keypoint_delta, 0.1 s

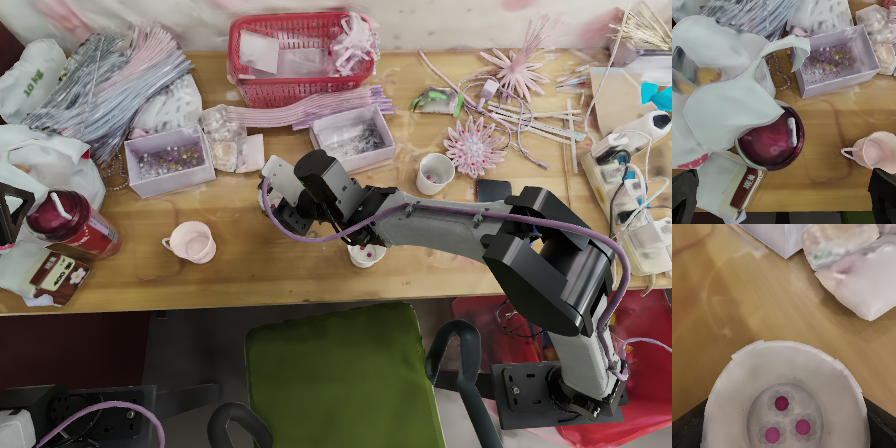R -97 663 294, -72 61 33, 44 2 90, 58. L -409 423 182, -2 79 62, 100 -1 4, 90. Camera 707, 2 94 35, 100 -3 0

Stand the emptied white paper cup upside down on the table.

R503469498499497488490512473 L522509486493471535494475525
